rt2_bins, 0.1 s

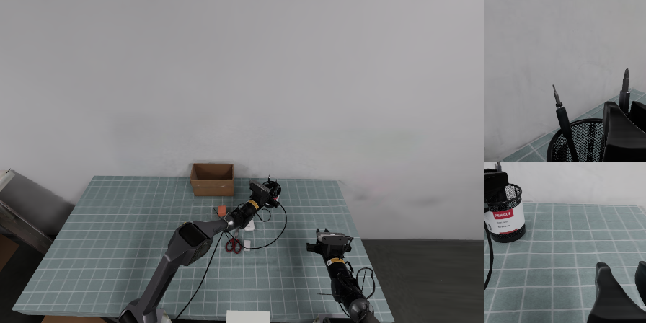R 287 -293 143, 94 -2 -35, 0 -100 4, 23. L 506 -135 128, 76 -65 -2, -65 -76 0, 12. Camera -108 7 917, 69 0 -72, 2 -100 2

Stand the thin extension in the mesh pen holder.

0 128 128 128 128 128 128 194 128 128 128 128 128 128 168
